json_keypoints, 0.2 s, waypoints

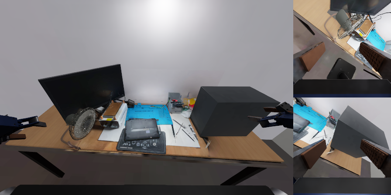R 330 -508 426, 78 1 -62, 30 -88 37, 75. L 279 490 361, 54 0 -84, 50 -81 31, 75. Base. Camera 17 -2 730, 82 0 -57, 0 -100 1
{"right": {"points": [235.8, -508.2, 500.4, 315.1, -466.0, 407.8, 344.1, -549.1, 443.3]}, "left": {"points": [214.4, 489.1, 462.6, 302.7, 451.0, 376.4, 255.2, 528.1, 346.5]}, "base": [0.0, 0.0, 0.000]}

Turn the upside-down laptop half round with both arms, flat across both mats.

{"right": {"points": [235.7, -508.5, 500.2, 315.0, -466.2, 407.6, 344.0, -549.4, 443.2]}, "left": {"points": [214.2, 489.0, 462.5, 302.4, 450.8, 376.3, 254.9, 527.9, 346.3]}, "base": [9.8, 3.0, 0.001]}
